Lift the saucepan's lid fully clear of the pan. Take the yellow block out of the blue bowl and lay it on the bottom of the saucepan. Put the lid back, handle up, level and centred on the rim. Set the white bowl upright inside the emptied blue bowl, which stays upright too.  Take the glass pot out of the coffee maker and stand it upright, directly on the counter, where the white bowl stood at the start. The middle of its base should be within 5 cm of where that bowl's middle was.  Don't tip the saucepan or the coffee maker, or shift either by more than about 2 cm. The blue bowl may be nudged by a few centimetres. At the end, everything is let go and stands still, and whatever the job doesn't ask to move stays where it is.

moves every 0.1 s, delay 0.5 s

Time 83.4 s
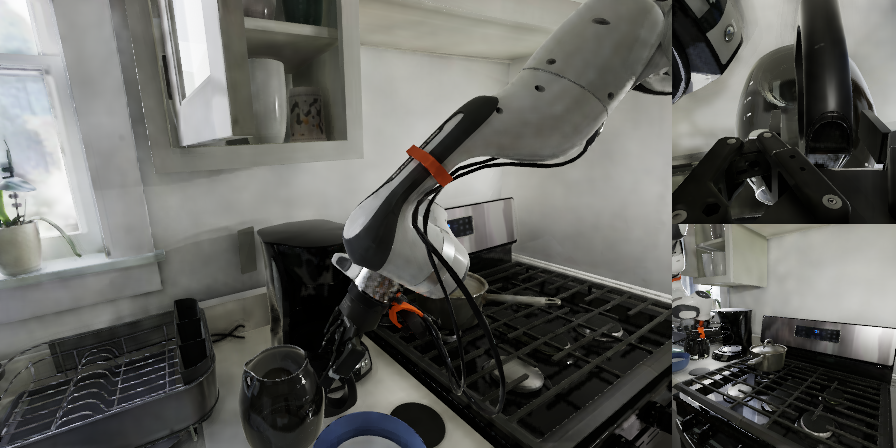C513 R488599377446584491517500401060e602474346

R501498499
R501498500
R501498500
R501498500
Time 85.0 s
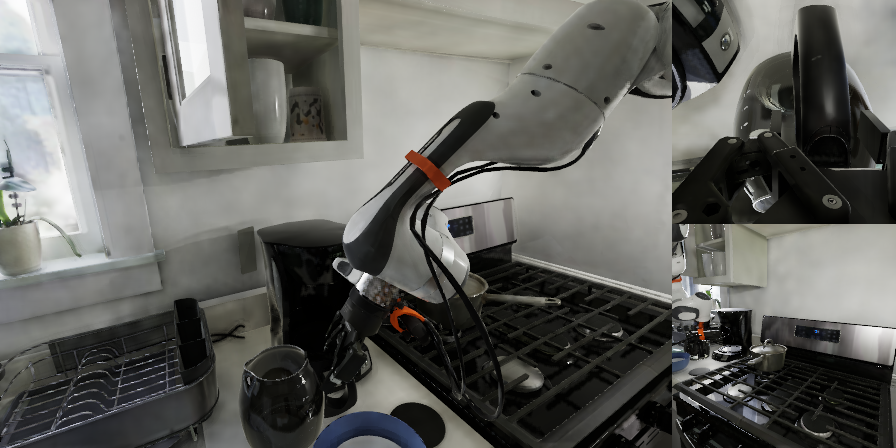C513 R489600377446584491517500401059e601475347

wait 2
R507493501
R515487502
R522476502
R526467501
R528454497
R529444494
R527446492
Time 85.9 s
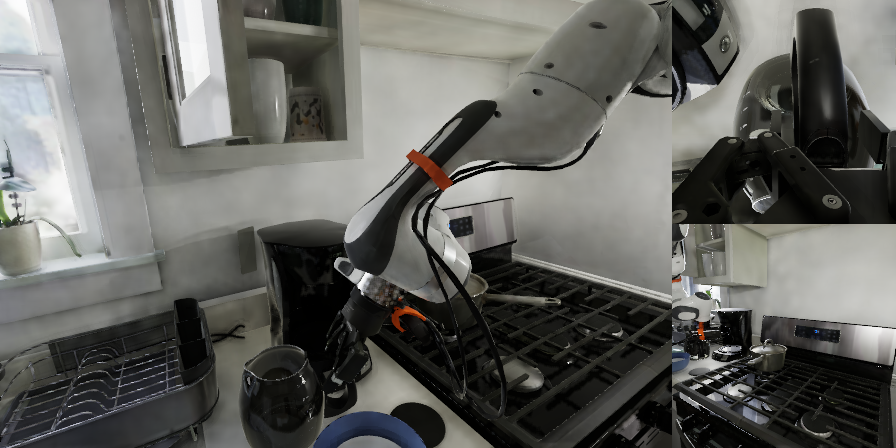C513 R490600377446584491517500401059e603473346

R526451491498500498500
R519469491498500498500
R513485492498500498500
R507497493498500498500
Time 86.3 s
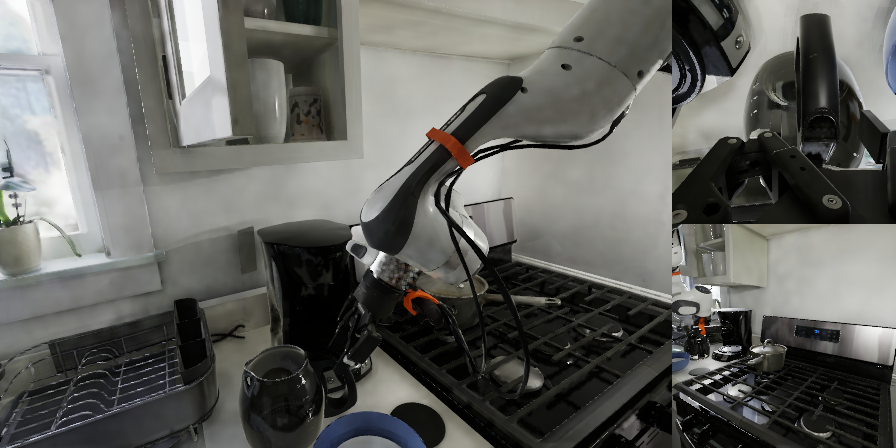C513 R495591379445583492517502401059e610468344

R502503495498500497500
R499504496498500498500
R498502497
R497501498
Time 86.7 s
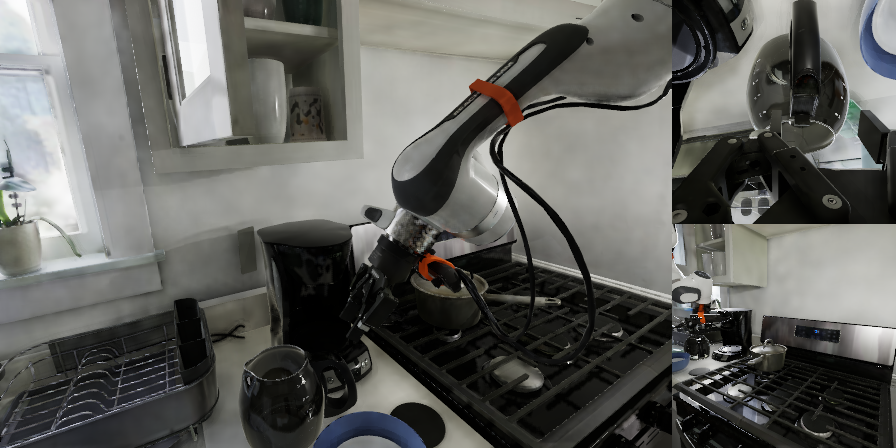C513 R502576378445583492517502402059e621461339

R497501500
R497500501
R497500501
R497500501
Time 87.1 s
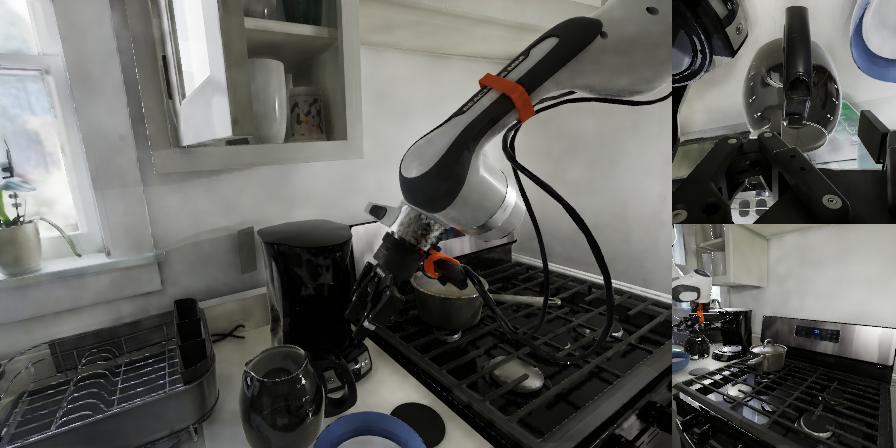C513 R503576377446584491518501402059e623460339

R496500501
R497500501
R497501501
R498502501
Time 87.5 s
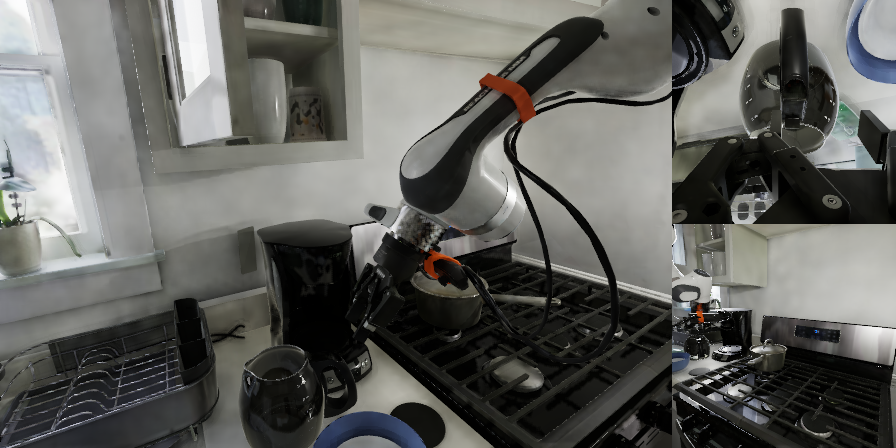C513 R503576376447584491517500402059e623460338

R499502501
hold
hold
hold
hold
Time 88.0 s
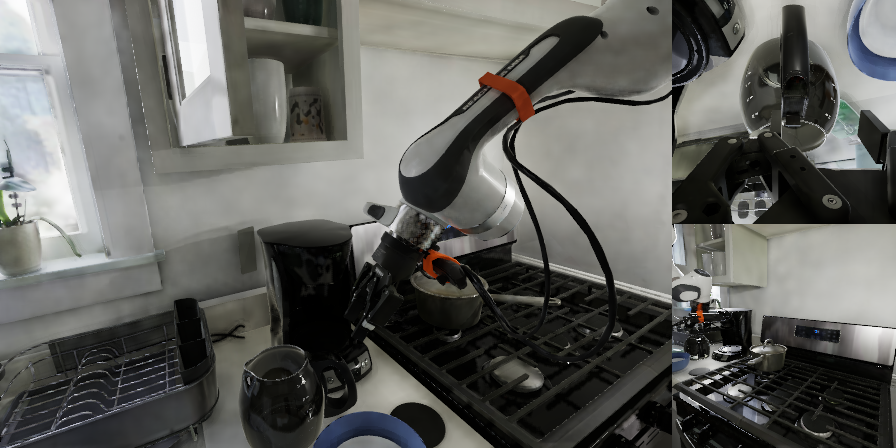C513 R503576376446584490518500402059e623461339

hold
hold
hold
hold
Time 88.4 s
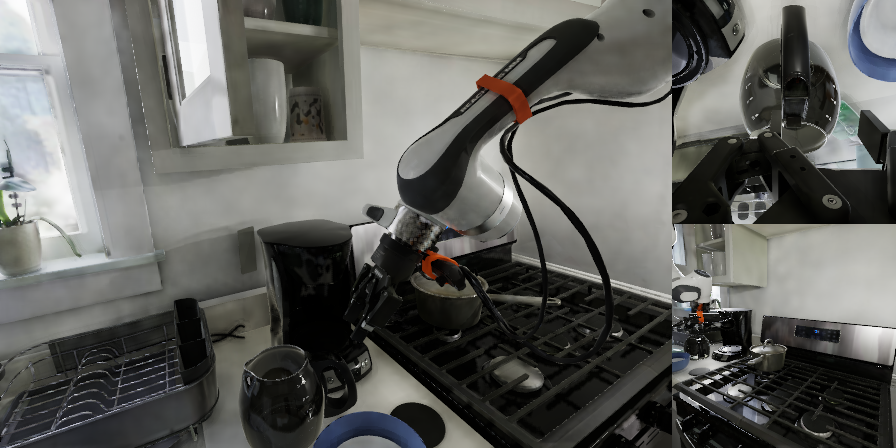C513 R502577376446584490518500402059e622461339

hold
hold
hold
hold
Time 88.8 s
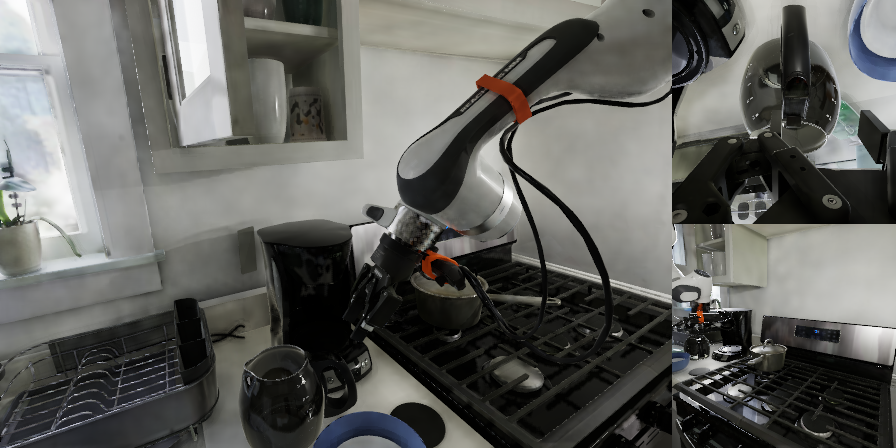C513 R502577377446584490518500402059e622461339

hold
hold
hold
hold
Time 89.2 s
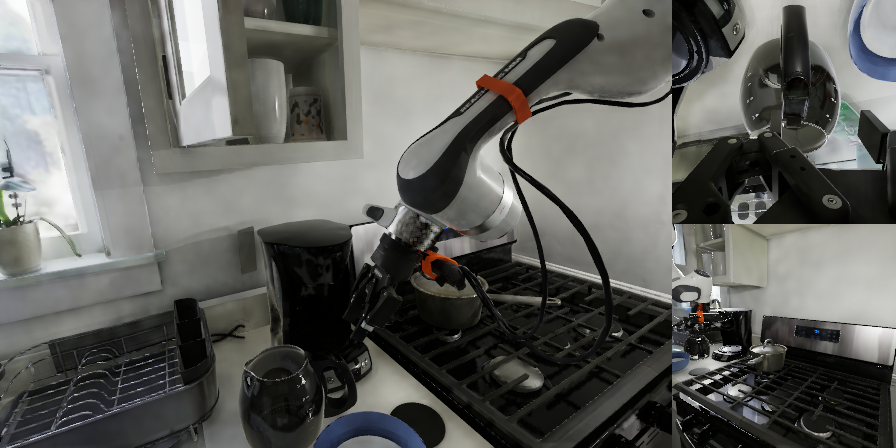C513 R502577377446584490518500402059e622461339

done
